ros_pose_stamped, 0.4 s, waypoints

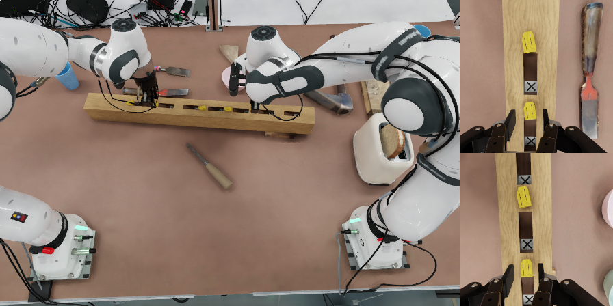R 438 -141 127, -1 0 -100, 99 -11 -1, 36. L 483 242 115, -3 -1 -100, 99 -10 -3, 40. Camera -200 -24 1073, 43 -2 -90, -3 -100 1
right_pose: {position: {x: 0.4384, y: -0.1410, z: 0.1265}, orientation: {x: -0.745, y: -0.667, z: 0.003, w: 0.001}}
right_gripper: {position: 0.0363}
left_pose: {position: {x: 0.4825, y: 0.2420, z: 0.1151}, orientation: {x: -0.743, y: -0.669, z: 0.014, w: 0.005}}
left_gripper: {position: 0.0403}

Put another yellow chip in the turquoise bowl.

right_pose: {position: {x: 0.4390, y: -0.1414, z: 0.1111}, orientation: {x: -0.746, y: -0.666, z: 0.003, w: 0.000}}
right_gripper: {position: 0.0364}
left_pose: {position: {x: 0.4827, y: 0.2456, z: 0.1027}, orientation: {x: -0.746, y: -0.666, z: -0.001, w: 0.001}}
left_gripper: {position: 0.0400}
